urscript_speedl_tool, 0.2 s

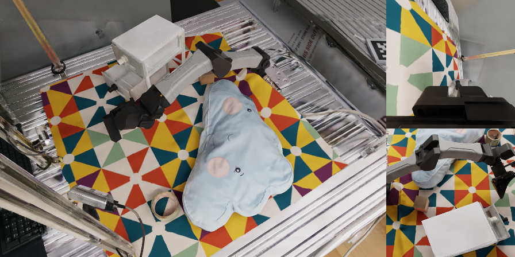R -263 780 558, -78 39 49, -17 -88 44, 0. Camera 869, 1 87 50, 100 -1 0

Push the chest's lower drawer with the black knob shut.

speedl(in_tool([-0.043, -0.009, 0.077, -0.27, -0.13, -0.17]), a=5)
rq_move(255)
